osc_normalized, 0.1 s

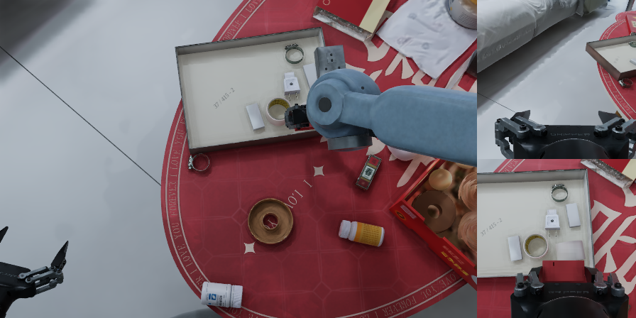R 501 -136 84, 25 2 -97, 8 -100 0, 63. L 299 330 129, 77 -22 -59, -25 -97 3, 104. Camera 163 4 1101, 25 -1 -97, -2 -100 0

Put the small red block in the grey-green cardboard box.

[0.055, 0.072, 0.000, 0.000, 0.000, 0.000, 0.57, 0.000, 0.000, 0.000, 0.000, 0.000, 0.000, -1.00]
